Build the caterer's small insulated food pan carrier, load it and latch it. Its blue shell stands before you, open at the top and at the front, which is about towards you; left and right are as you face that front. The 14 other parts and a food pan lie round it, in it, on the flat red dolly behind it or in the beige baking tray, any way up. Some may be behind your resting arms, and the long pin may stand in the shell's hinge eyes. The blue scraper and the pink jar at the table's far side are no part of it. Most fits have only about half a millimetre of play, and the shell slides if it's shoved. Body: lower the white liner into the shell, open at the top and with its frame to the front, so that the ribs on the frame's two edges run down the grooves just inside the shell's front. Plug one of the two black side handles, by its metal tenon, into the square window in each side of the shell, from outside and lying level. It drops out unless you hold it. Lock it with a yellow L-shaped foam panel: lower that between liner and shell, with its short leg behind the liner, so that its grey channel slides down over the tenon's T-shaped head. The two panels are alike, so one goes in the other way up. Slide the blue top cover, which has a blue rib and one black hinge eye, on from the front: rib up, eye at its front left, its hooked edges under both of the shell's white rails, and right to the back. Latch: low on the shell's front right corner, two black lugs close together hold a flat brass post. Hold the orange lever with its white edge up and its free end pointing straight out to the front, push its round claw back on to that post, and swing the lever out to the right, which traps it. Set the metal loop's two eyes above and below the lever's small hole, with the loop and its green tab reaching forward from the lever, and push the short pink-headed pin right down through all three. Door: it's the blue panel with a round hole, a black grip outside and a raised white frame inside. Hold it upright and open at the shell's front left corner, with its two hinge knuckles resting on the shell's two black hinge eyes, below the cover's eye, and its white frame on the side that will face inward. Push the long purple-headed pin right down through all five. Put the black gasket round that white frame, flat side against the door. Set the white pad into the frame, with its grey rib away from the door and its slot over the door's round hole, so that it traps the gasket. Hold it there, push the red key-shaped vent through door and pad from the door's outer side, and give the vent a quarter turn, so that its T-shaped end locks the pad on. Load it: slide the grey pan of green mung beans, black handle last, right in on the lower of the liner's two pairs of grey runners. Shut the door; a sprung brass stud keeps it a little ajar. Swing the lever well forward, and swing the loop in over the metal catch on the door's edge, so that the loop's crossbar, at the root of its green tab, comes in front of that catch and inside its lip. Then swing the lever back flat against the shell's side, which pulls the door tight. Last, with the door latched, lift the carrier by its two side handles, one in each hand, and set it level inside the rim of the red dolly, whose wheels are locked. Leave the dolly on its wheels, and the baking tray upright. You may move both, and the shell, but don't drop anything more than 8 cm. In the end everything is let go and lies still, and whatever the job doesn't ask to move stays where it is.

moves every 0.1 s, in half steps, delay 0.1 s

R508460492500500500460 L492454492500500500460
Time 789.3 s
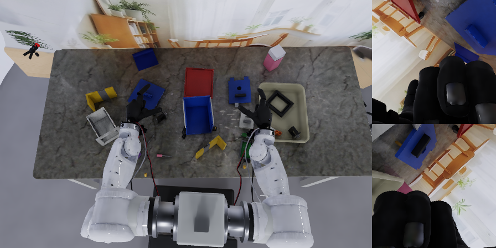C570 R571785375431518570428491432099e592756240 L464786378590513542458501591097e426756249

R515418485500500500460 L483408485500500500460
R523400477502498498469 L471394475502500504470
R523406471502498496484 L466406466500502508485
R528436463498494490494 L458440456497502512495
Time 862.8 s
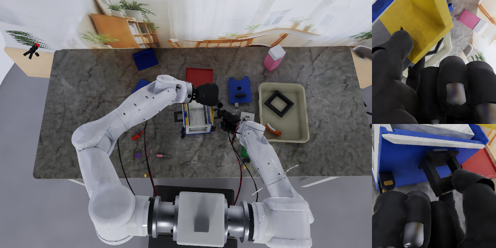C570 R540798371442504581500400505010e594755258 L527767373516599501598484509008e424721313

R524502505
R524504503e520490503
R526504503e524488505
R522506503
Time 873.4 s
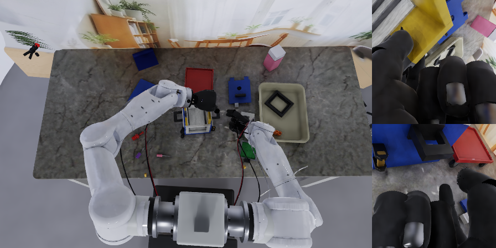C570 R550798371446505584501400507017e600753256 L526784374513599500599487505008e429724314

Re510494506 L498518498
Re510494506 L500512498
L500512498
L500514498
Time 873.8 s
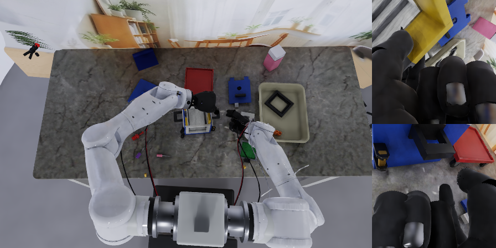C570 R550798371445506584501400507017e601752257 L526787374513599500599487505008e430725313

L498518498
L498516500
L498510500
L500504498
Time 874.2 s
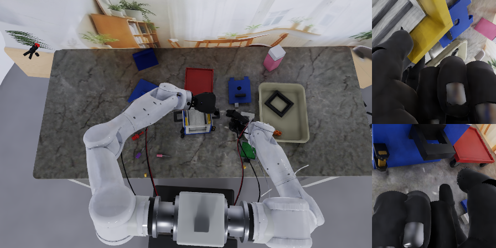C570 R550798371445506584501400507018e601752257 L526789374513599500599487505008e431726313

hold
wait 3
L498500500500502500515
L498500500500502500515
L500500500500500500508
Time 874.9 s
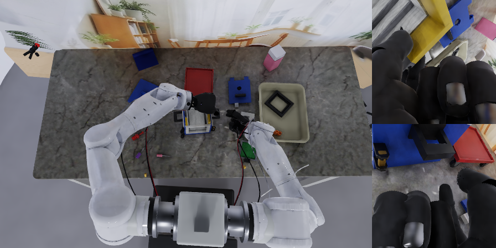C570 R550798371445506584501400507018e601752257 L526790374513599500599487505012e431726313

hold
hold
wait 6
L498476502500500500509
L496452502500500500509
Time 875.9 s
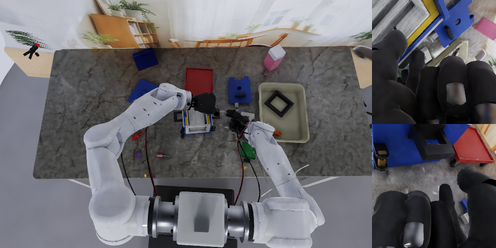C570 R550798371445506584501400507018e601752257 L526789374513599500599487505018e431726313

L494440502502500500505
L496442500
L470472509500488502500
L443496519500474502500
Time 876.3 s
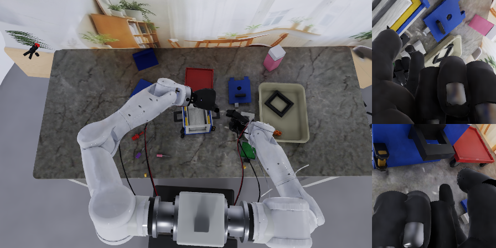C570 R550798371445506584501400507018e601752257 L524779374513599500599487507024e426723313

L447512513498478502500
L450512510496478502500
L441510519498474502500
L445510517498478502500
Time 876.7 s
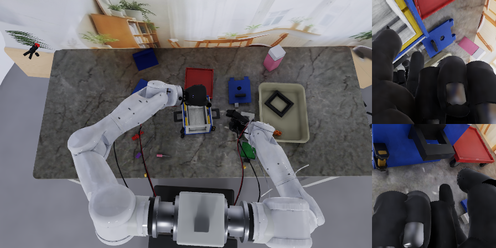C570 R550798371445506584501400507018e601752257 L513779379511599502596489524024e419723309

L447510515498478502500
L441510519498472504500
L447512515498476504500
L449512513498478502500
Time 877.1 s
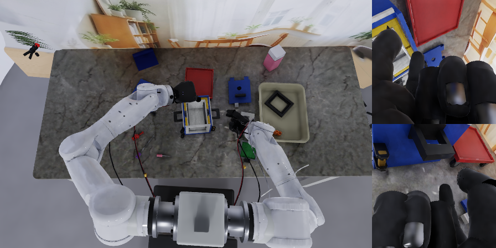C570 R550798371445506584501400507018e601752257 L501781383508600502591491542024e414724304

L441516517496474502500
L445516517496476502500
L449524517498478502500
L445532519498478504500
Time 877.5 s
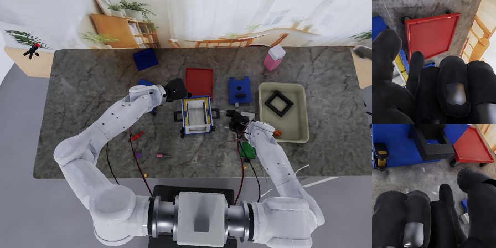C570 R550798371445506584501400507018e601752257 L490783387507600502582493557024e410724301

L441538517496478504500
L443538517498476502500e497518482
L441540517498474502500e499520482
L441544515496476502500
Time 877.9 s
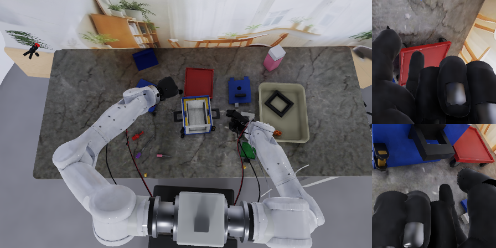C570 R550798371445506584501400507018e601752257 L479789392505600503572495570024e409726298

L441542517496476504500
L443542519496474504500
L453538514498478502500
L468526508498486502500
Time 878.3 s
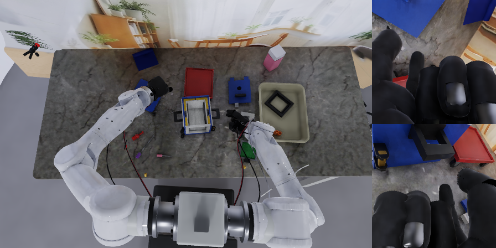C570 R550798371445506584501400507018e601752257 L467797396502600502558497581024e410728297

L474522505498488502500
L476520509498488500500
L474522507498490500500
L478518505498490502500
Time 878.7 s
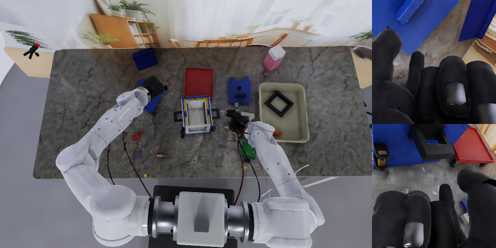C570 R550798371445506584501400507018e601752257 L461801398502600501551498586024e411730296

L484514503498492502500
L490512502498494500500
L488512503
L488512501500494500500
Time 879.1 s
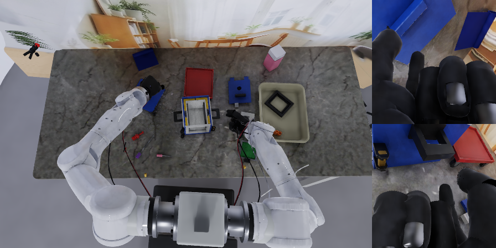C570 R550798371445506584501400507018e601752257 L458803399501600500546499589024e411730297

L488512501500494500500
L492512500
L496506500
L500504498
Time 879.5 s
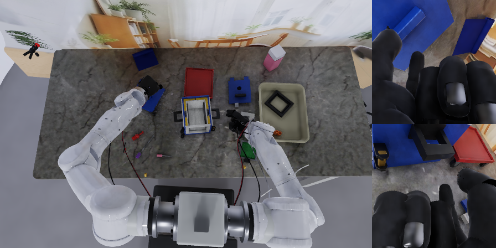C570 R550798371445506584501400507018e601752257 L456804400501600501544499590024e412731297

L502502498
L502502498
L502502498
L502502498
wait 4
L500516500500498502490
L500530500500498502490
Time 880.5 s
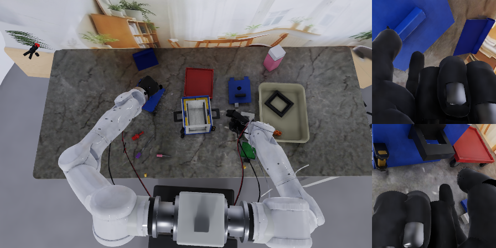C570 R550798371445506584501400507018e601752257 L456805400501600500544499590023e412731297

L500534498
L498526500
L498520500
L498518500
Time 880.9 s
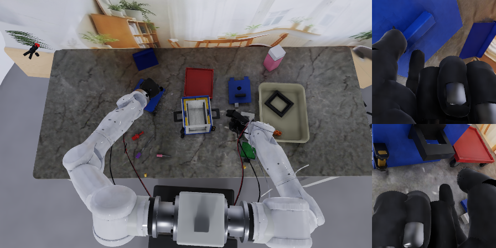C570 R550798371445506584501400507018e601752257 L457810400500600500543500590017e415733297

L496518500
L496516500
L498516500
L498514500
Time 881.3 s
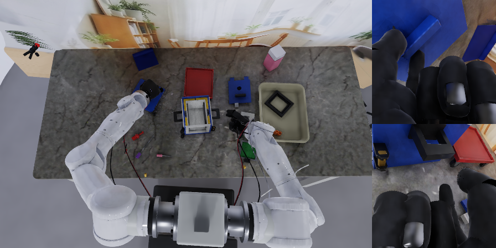C570 R550798371445506584501400507018e601752257 L456813400500600500543499590017e416734298

L498510498
L496508496
L496508494
L496508494
L496508494
L496508494
L496510494
L496510494
L496508494
L496508494
L496510494
L496510494
L496508494
L496508494498500500483
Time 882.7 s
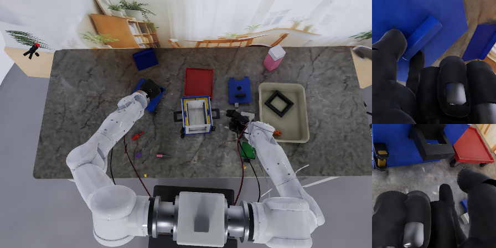C570 R550798371445506584501400507018e601752257 L457813401501600501543499590017e417734298

L496508494498500500483
L496506496498500502494
L496506496498500502494
L496506496498500502494
L496506496
L496506496
L496506496
L496506496
L496506496
L496506496
L496506496
L496506496
L496506496
L496506496
L496506496
L496506496
L496506496
R501484478495508512500 L496474498
R502466456491514522500 L496442498
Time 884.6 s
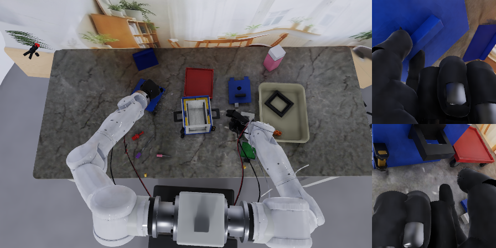C570 R550798370446506584503400508018e601752256 L456813400500600500543500590009e416734298

R501462448493516526500 L510422492502508498494
R501464448493516524500 L523420481504514496494
R502480464495510514500 L517450483504510498494
R501480472497508514500 L521460477504512500494
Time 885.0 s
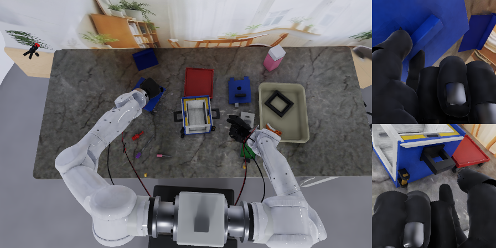C570 R551791361455502589520403513018e601752245 L458802396500600499548501588009e409729295

R500476468495512518500 L530460460502518500494
R502474462493512518500 L536456452502520500494
R500476462493512518500 L536456452502520498494
R502474464495512516500 L538456452500522498494
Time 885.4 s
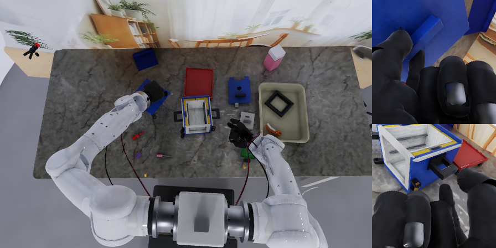C570 R551786354462501592533407515018e601751238 L464795388500600500558500581009e404726291

R500474462495512518500 L536456452502522498494
R501486478496506510500 L536452454502520498494
R502496492 L536452454502520500494
L536450456504522500494
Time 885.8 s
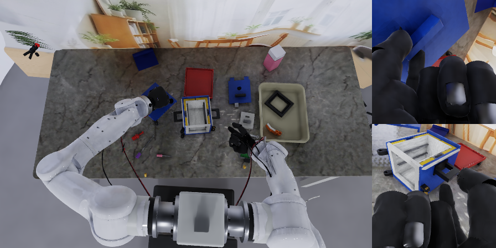C570 R551783349467501594543411515018e600750231 L471787377501600499570500572009e399722288

L538460454504522498494
L542470450502522498494
L542478448502522500494
L542484448502522500494
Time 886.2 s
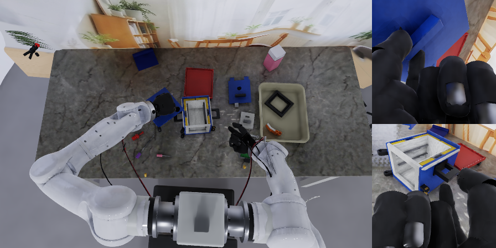C570 R551783349467500594543411515018e600750231 L479781367501600499580500560009e396719286

L543490446502522498494
L543494444502522498494
L543496442500522500494
L545496442500522500494e504512494
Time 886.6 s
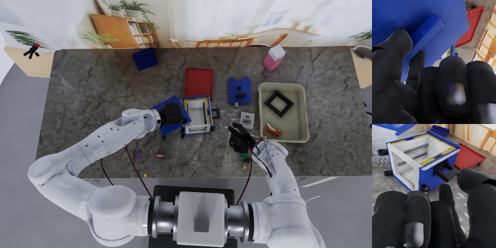C570 R551782349467500594543411515018e600750231 L487780355501600500588499547009e396719285

L547496442502524498494e506514496
L549494442500524496494
L547494444500522498494
L547494444502522498494
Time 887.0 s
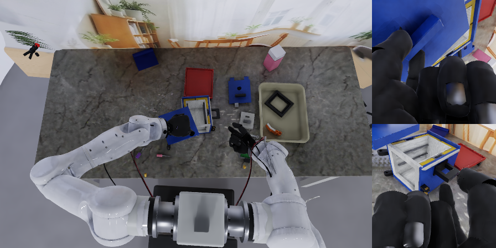C570 R551782349467500594543411515018e600750231 L496780344501600500595499532009e397721284

L549496442502524498494
L549500444500524498494
L544500450500520498494
L529496469500512498494
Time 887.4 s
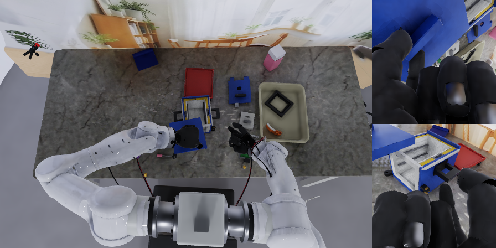C570 R551782349467500594543411515018e600750231 L505781332501600500599499517009e399723286

L525506479500510498494
L523516485502510498494
L521518487500510498494
L517514489500508500494
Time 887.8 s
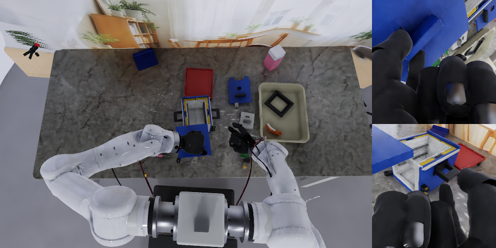C570 R551782349467500594543411515018e600750231 L510783327502600500600498509009e401726287

L516510493500506500494
L514506495500506498494
L512504497
L510504498502504500494
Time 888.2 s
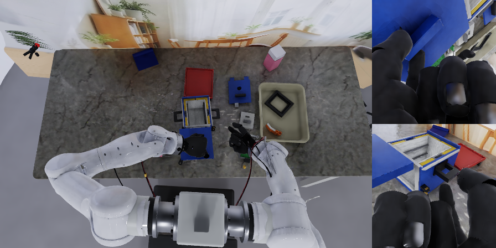C570 R551782349467500594543411515018e600750231 L513786326502600499600498505009e403728288

L512506495
L510504496502504500494
L506500500
L504498502
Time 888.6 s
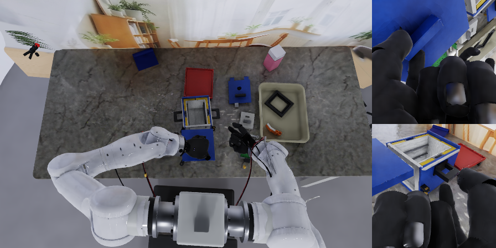C570 R551782349467500594543411515018e600750231 L514787324501600500600499502009e404729289

L502496504
L502496502
L502496504
L502496504
L502496502
L500496502
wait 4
L498500508
L499498516500502500494
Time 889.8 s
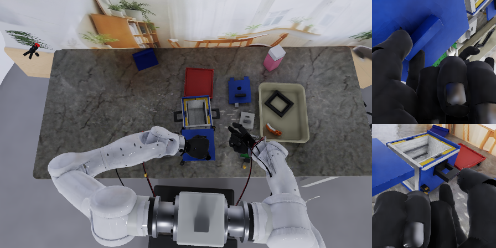C570 R551782349467500594543411515018e600750231 L515787325502600500600498502009e404729289

L497500522
L497500520502502500494
L498506510
L500512504
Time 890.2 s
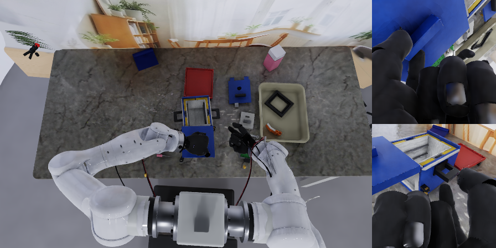C570 R551782349467500594543411515018e600750231 L514787328502600501600498501009e405728290

L504510500
L506506498
L508504498
L508504500
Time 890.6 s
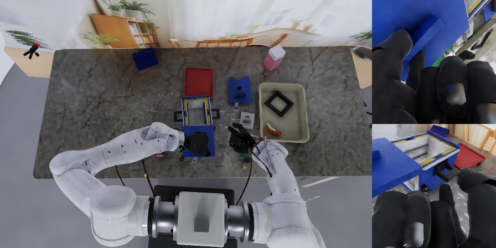C570 R551782349467500594543411515018e600750231 L515788329502600501600498500009e406729291

L504504502
L502502506
L502502506
L502502506498500502494
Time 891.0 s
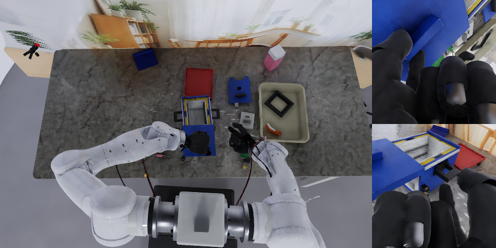C570 R551782349467500594543411515018e600750231 L515788330502600501600498500009e406729292

L502502504
L502500506
L502500510500498502494
L505500512500494500494
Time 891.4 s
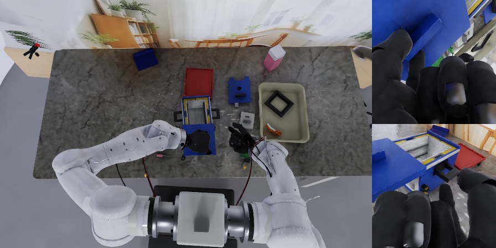C570 R551782349467500594543411515018e600750231 L516788331501600501600499501009e407730292

L504500510500494500494
L504500510498494500494
L505500512498492498494
L502502510500494498494
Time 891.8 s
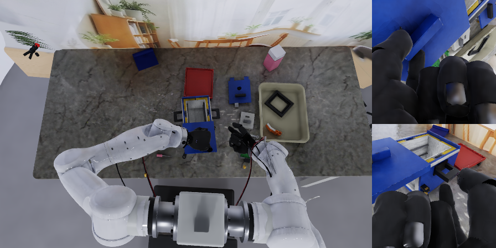C570 R551782349467500594543411515018e600750231 L516788334501600501600499505009e408730293

L502502504
hold
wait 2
L498502510
L497500522500502500494
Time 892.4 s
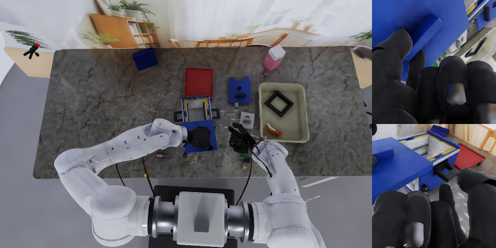C570 R551782349467500594543411515018e600750231 L517788335501600501600499507009e409730293

L495498530
L496498534502502502494
L496498536
L496498540
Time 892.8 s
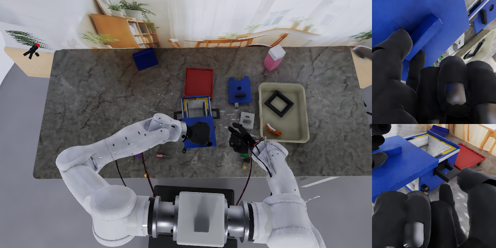C570 R551782349467500594543411515018e600750231 L516788340501600501600499505009e410730295

L496498544
L494498548
L494498550
L494498550
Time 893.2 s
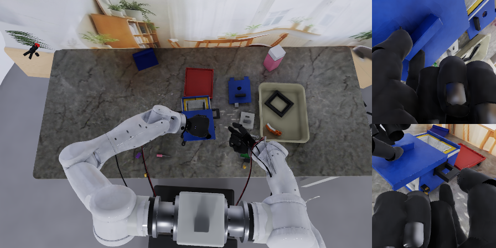C570 R551782349467500594543411515018e600750231 L515788349501600501600499505009e413729299

L496498548
L496500542
L498500532
L497500524
